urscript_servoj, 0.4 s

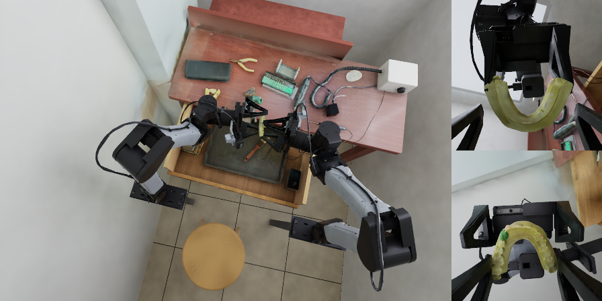R joints 26 84 38 33 -55 96, 272 -22 226, 13 98 -12, -30 -8 -95, 65. L joints -27 100 41 61 57 73, 298 -2 218, 11 -99 2, -26 -4 -96, 98. Camera -6 45 962, 24 6 -97, 23 -97 0
servoj([0.4587, 1.4614, 0.6702, 0.5735, -0.9676, 1.6758]) # right
rq_move(86) # right
servoj([-0.4751, 1.7471, 0.7090, 1.0683, 0.9879, 1.2754]) # left
rq_move(1) # left

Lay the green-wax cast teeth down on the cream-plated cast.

servoj([0.4587, 1.4618, 0.6703, 0.5722, -0.9675, 1.6754]) # right
rq_move(103) # right
servoj([-0.4724, 1.7526, 0.7148, 1.0679, 0.9990, 1.2749]) # left
rq_move(116) # left
